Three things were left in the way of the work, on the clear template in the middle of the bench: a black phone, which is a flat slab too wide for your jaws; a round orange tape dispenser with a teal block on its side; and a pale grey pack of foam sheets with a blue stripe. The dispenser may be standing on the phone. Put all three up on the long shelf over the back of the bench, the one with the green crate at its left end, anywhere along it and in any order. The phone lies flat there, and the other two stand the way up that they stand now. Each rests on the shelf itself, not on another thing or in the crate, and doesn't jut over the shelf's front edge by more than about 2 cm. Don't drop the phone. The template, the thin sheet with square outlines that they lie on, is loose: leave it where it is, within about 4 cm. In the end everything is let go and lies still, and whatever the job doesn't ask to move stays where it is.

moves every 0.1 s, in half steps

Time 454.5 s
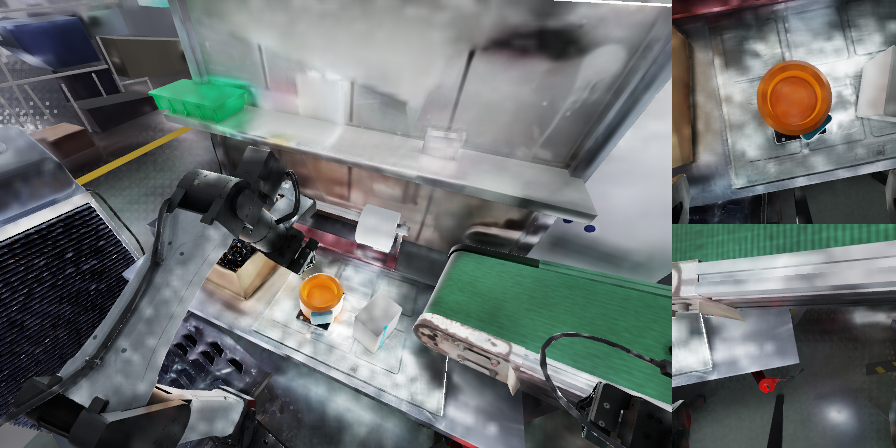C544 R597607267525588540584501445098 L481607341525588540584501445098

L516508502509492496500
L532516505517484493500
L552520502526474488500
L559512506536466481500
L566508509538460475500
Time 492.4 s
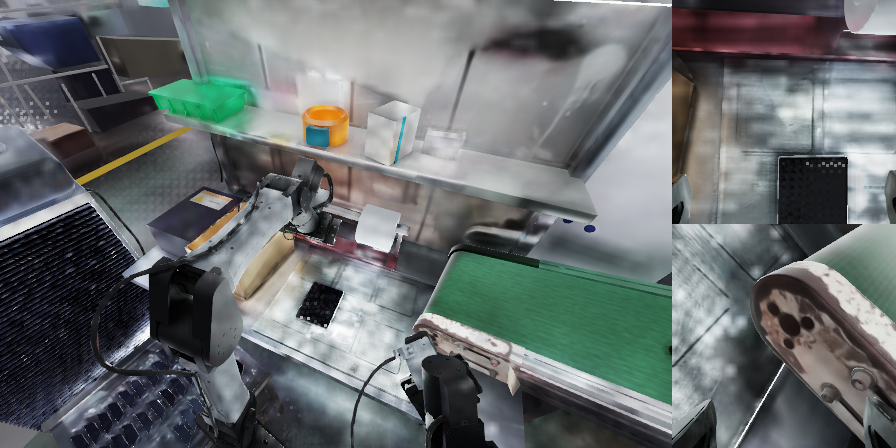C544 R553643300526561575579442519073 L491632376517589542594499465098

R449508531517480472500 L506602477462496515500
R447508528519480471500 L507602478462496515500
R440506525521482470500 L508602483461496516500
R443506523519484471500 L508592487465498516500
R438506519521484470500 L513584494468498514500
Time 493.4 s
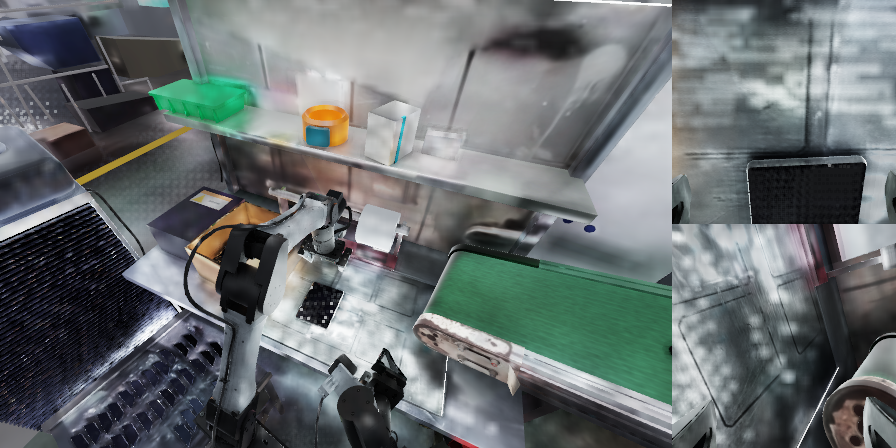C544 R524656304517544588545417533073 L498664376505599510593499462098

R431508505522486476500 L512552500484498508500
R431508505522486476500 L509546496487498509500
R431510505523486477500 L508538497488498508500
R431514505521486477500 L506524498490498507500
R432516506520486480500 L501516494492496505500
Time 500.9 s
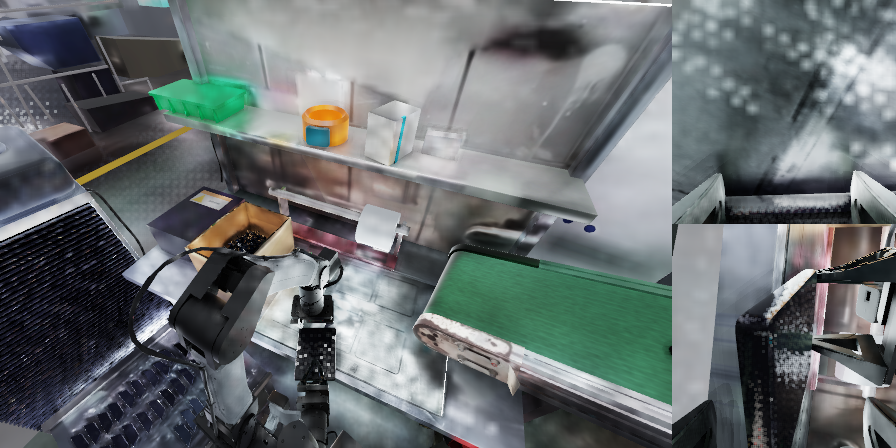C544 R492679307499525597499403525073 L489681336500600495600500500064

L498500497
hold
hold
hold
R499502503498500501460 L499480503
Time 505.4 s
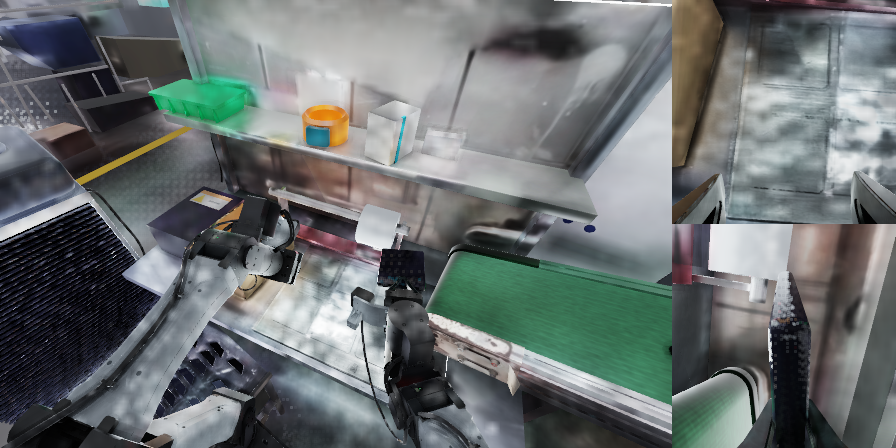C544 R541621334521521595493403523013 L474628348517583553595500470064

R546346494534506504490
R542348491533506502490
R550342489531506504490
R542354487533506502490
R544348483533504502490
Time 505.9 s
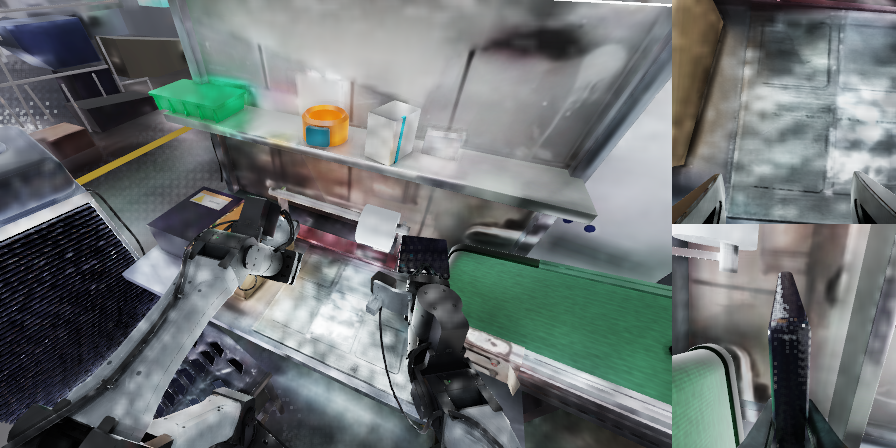C544 R550610334525520595495403522013 L474628348517583553595500470064

R541352483533504502490
R549340487533504502490
R537352487534504501490
R539344486537504502490
R539342484537502502490
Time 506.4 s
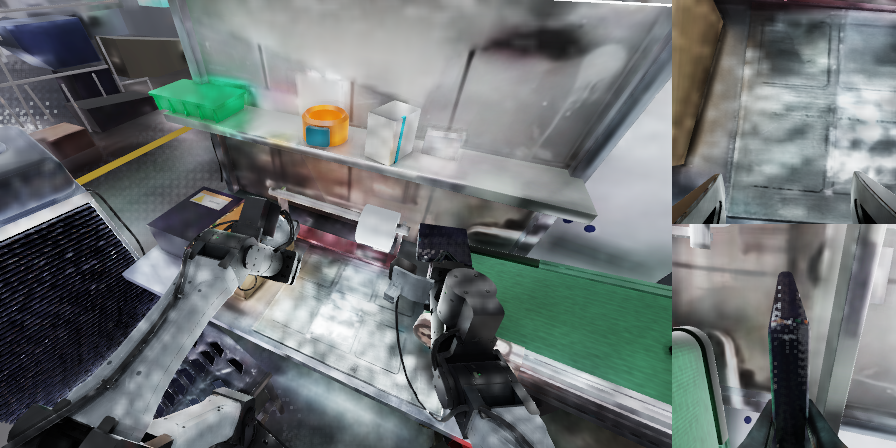C544 R557601335527520594497402521013 L474628348517583553595500470064

R531354485534502501490
R523366485536502500490
R527364490536504500490
R539352498538504499490
R537354497539504501490
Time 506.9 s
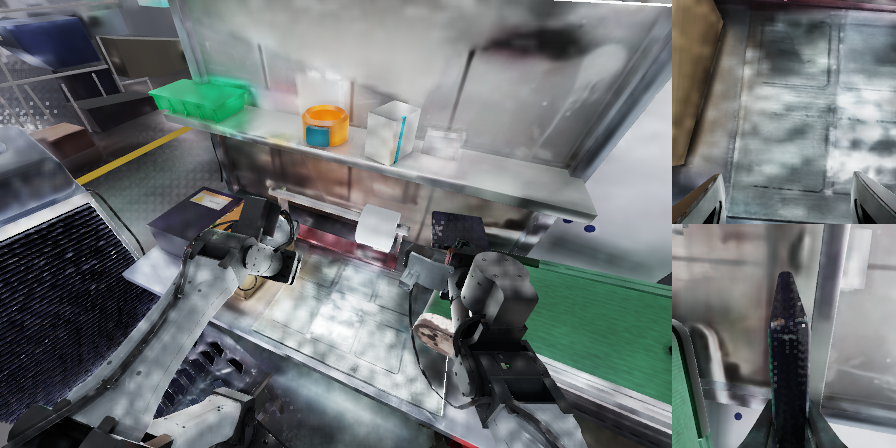C544 R563591335528517595499402518013 L474628348517583553595500470064

R544350502540506500490
R529382500533504500490
R538388518532504498490
R549388530532506498490
R561382539535508499490
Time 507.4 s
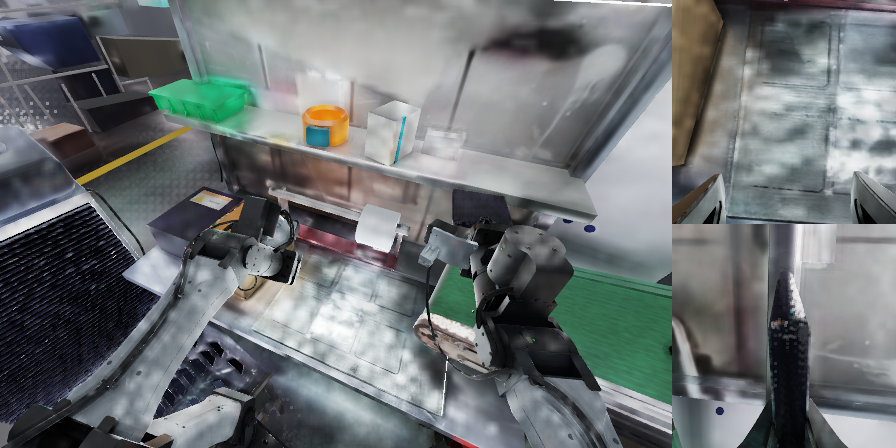C544 R572583341531513594500401513013 L474628348517583553595500470064

R546388522534506497490
R543396525532504498490
R545410535529504497490
R549416542529504497490
R553426544529506497490
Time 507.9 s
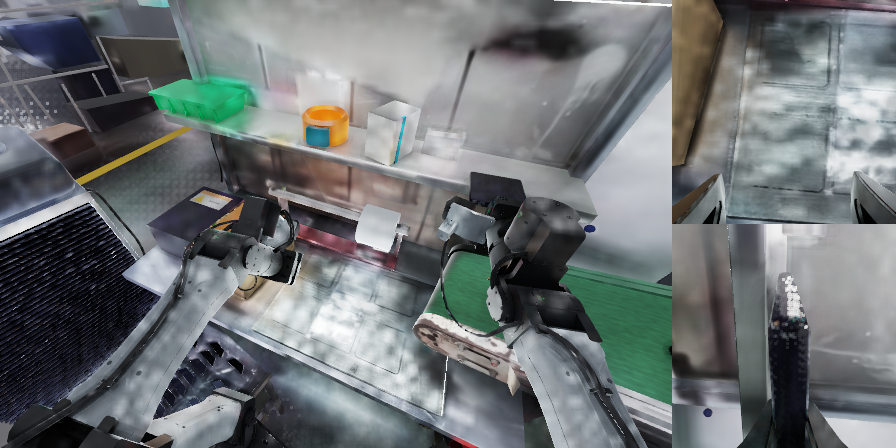C544 R582580351534511593502401511013 L474628348517583553595500470064

R555426543530506495490
R551418541536506493490
R549416537539506491490
R538430525538506492490
R527442516533504492490
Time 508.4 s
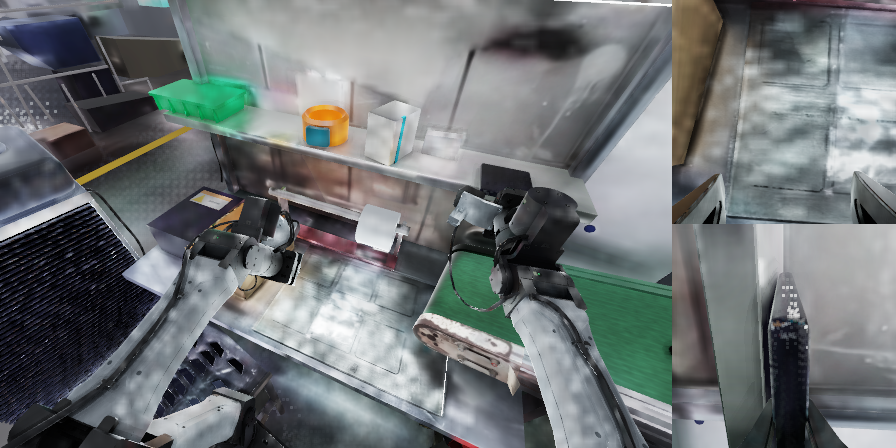C544 R591582361537507593502400506013 L474628348517583553595500470064

R517454503529502493490
R509462499522502493490
R507470496520502494490
R507476496516502495490
R507476496516502495490
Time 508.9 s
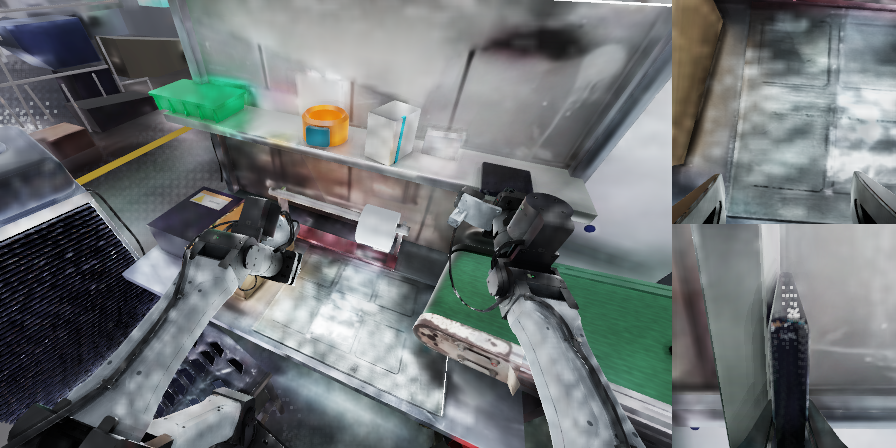C544 R592583362537503593501400503013 L474628348517583553595500470064

R506480494511502495490
R506486494509502496490
R506490494508502497490
R506496494505502497490
R506500494
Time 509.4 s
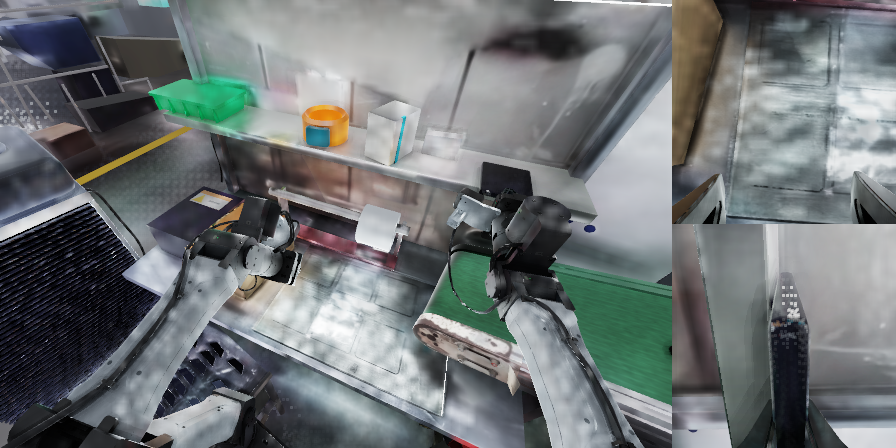C544 R592584362537501593501400500013 L474628348517583553595500470064

R507498493
R507498493
R504498492
R504498492
R507498493
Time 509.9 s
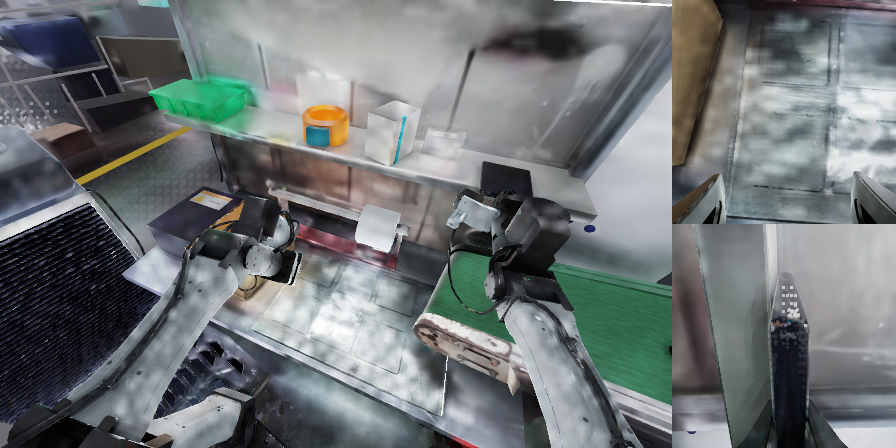C544 R592584362537500593501400499013 L474628348517583553595500470064

R506498491
R504498492
R504498492
R506498494
R504498495
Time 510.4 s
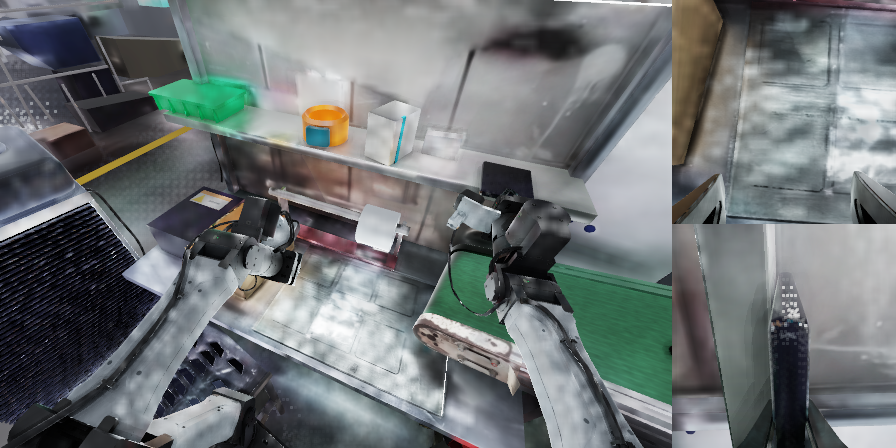C544 R593584362537499593500400499013 L474628348517583553595500470064

R502498496
R502498496
hold
hold
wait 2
R500498500498502501540
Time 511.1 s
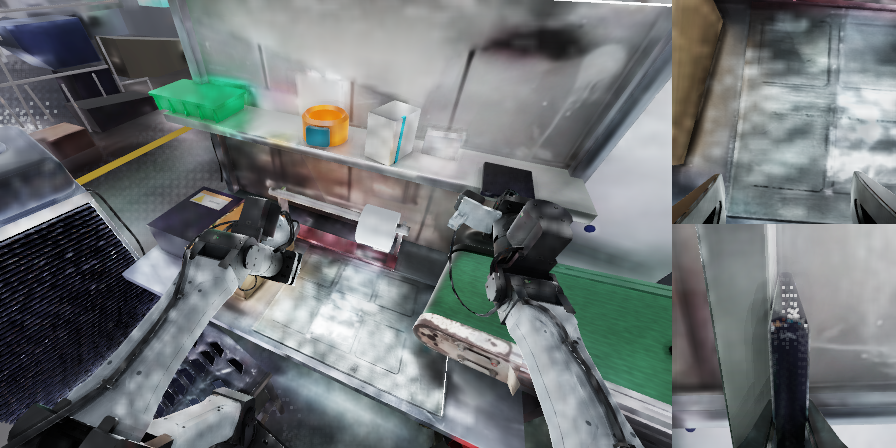C544 R593584361537500593500400500018 L474628348517583553595500470064

R500498500498502501540
R500494500501502502540
R500480500507500500519
R498476501509500499513
R498476501509500499500
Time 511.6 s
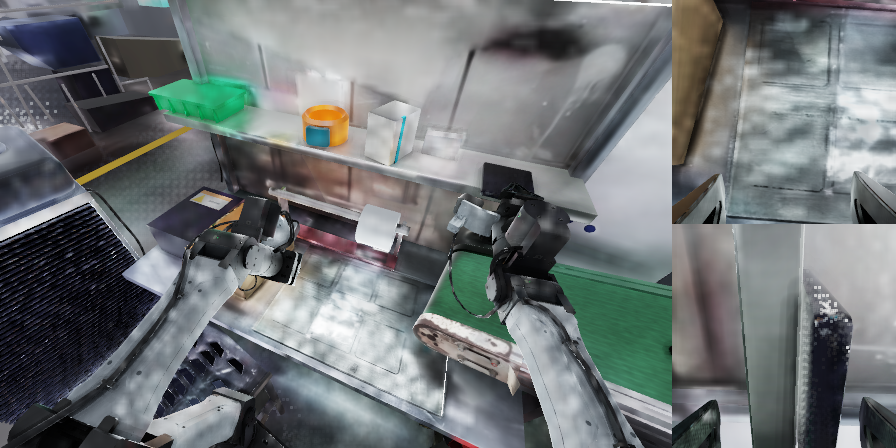C544 R593587361538504592500400504069 L474628348517583553595500470064

R498476501509500499500
R498478501509500499500
R498480501507500500500
R495484496
R493490490
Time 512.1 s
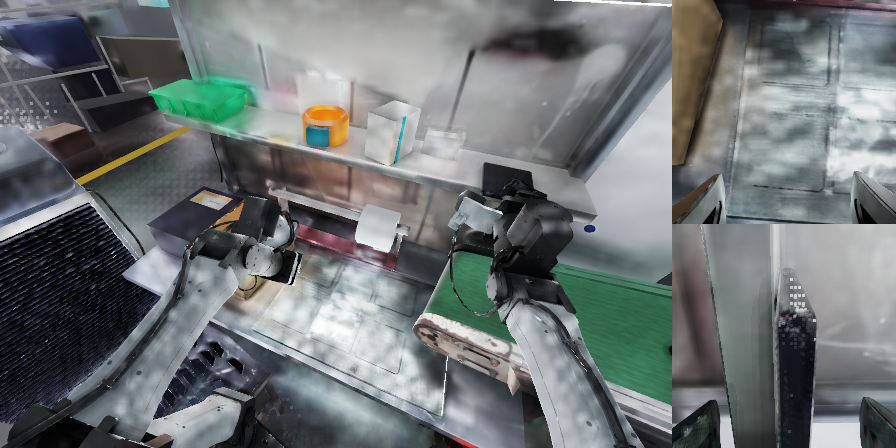C544 R593584361538500592500400500069 L474628348517583553595500470064

R493498490
R492500484
R491502479
R491504479
R493504486
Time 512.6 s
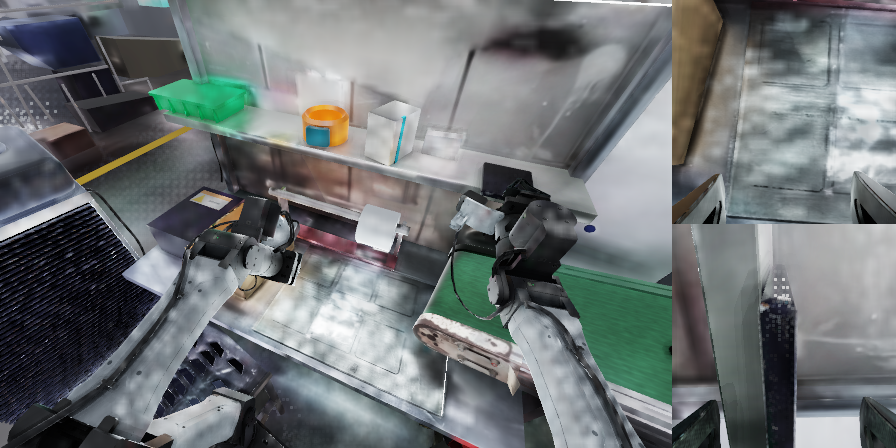C544 R593582359539499592499400499069 L474628348517583553595500470064

R495508492
R496512493
R496514493
R496514493
R497510495
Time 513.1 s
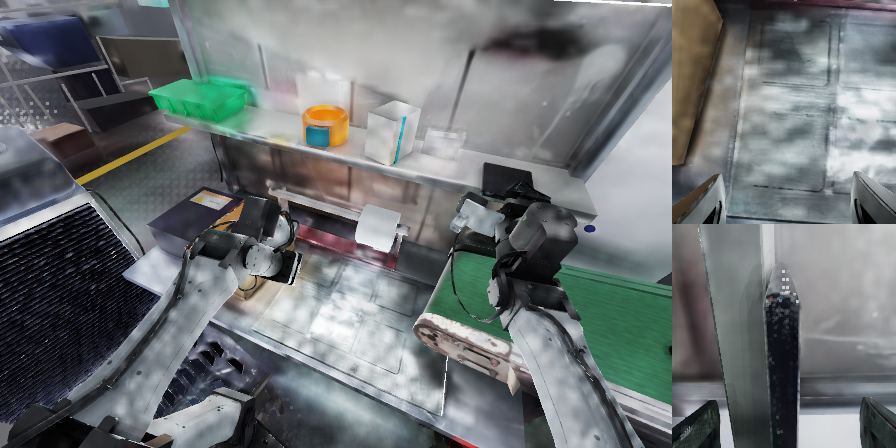C544 R593583359539500592500400500069 L474628348517583553595500470064

R498504497
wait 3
R498504501
R498504501
hold
hold
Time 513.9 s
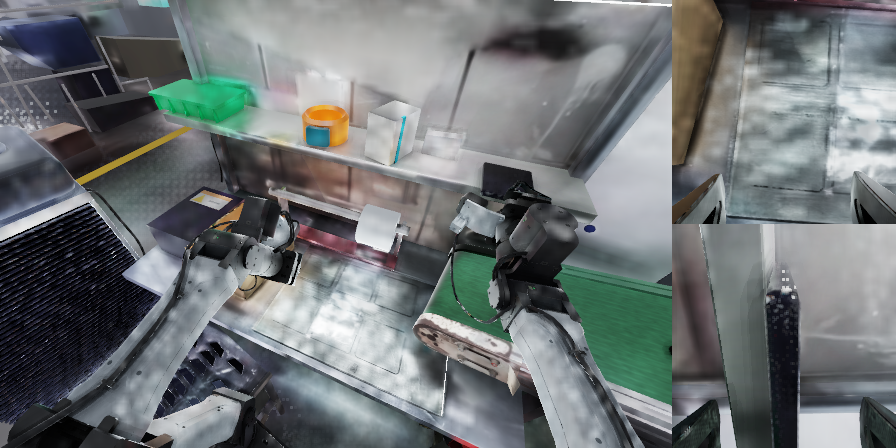C544 R593583358539500592500400500069 L474628348517583553595500470064

R498502501500498500460
R498502501500498500460
R498502501500500500460
R498500501500498500469
R498498501500498500479
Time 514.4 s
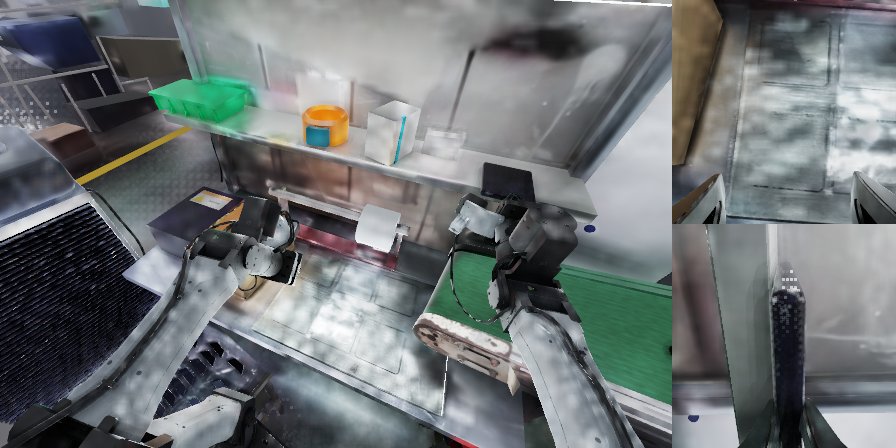C544 R593584358539500592500400500013 L474628348517583553595500470064

R498498501500500500488
R498498501500500500488
R498498501500498500488
R502502506
R503504512
R505504511
R507504517
R510504522
R511504524
R511504528
R511502528
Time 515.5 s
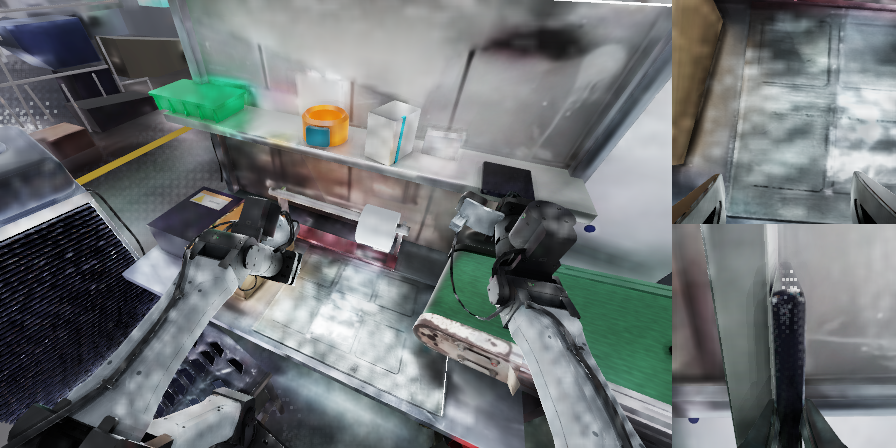C544 R593584360539501592501400501013 L474628348517583553595500470064

R509502525
R508502519
R505502516
R505502516
R505502516
R505502516
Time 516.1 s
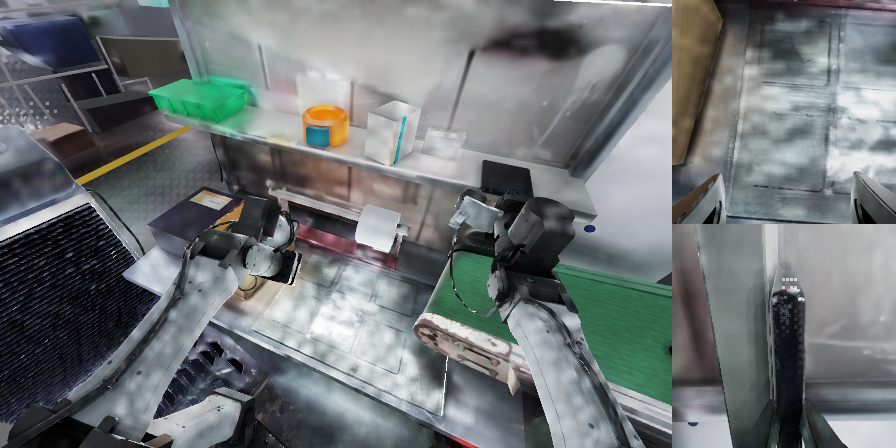C544 R593584361539501592501400501013 L474628348517583553595500470064

R503502512
R503502508
R502502503
R502502503
hold
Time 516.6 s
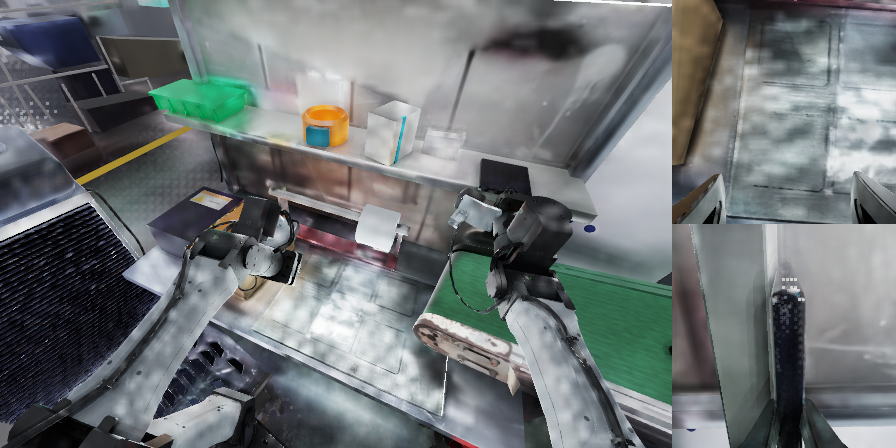C544 R593584363538500593500400500013 L474628348517583553595500470064

hold
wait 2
R503500501
R505500504
R504502507
R504500507
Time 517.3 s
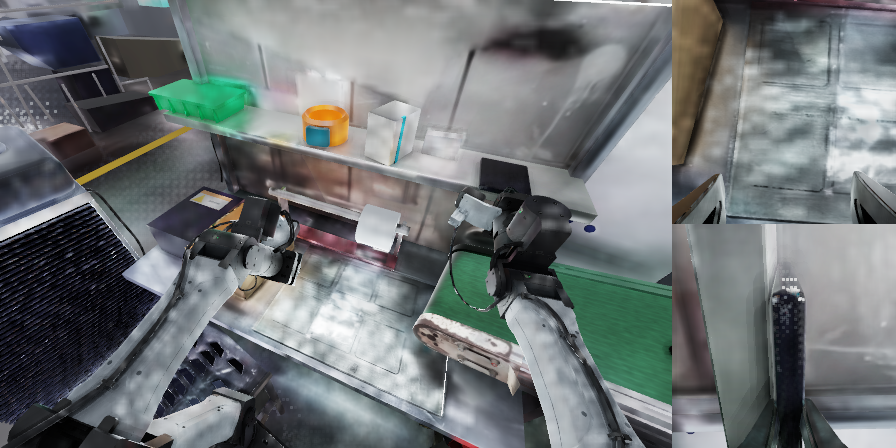C544 R594584364538500593501400500013 L474628348517583553595500470064

R505500504
R503500501
hold
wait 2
R501500502499502498540
R503500501499502498540
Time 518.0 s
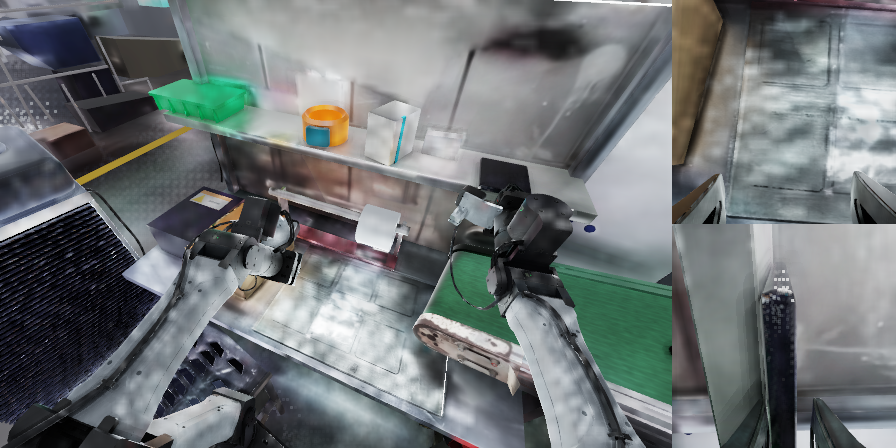C544 R594583364538499593500400499023 L474628348517583553595500470064

R501508502497502499540
R502530503493502500540
R503536505491502501540
R503550508485500503523
R503564512482500505506
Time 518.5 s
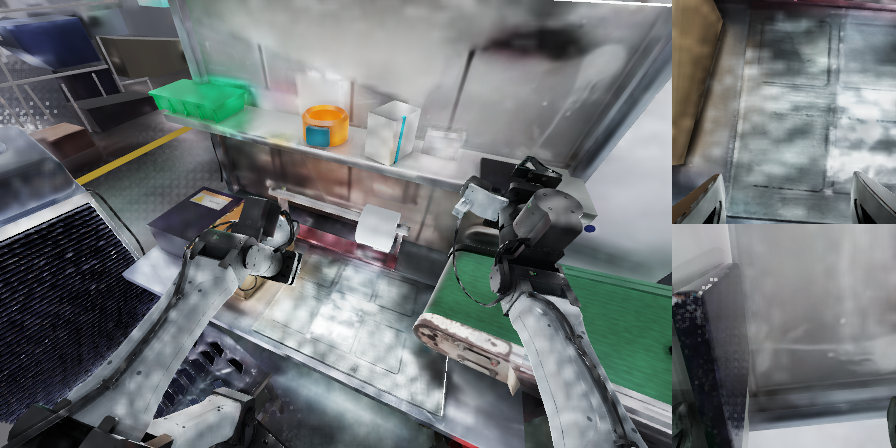C544 R593575363538491592498400491096 L474628348517583553595500470064

R503566512482500505500
R504558509483500504500
R503548508488500503500
R503532505492500503500
R497494488
